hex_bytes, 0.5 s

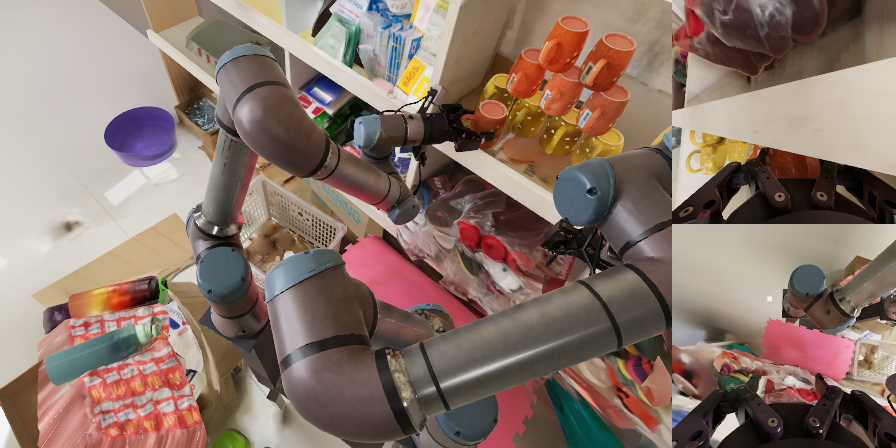R 420 646 339, -1 100 0, -88 0 48, 88. L 363 690 766, 98 9 19, -19 0 98, 72. Camera 1723, 0 82 57, 100 0 0

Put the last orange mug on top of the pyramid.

80080080080080080000034D66F8D175C6D880EA44
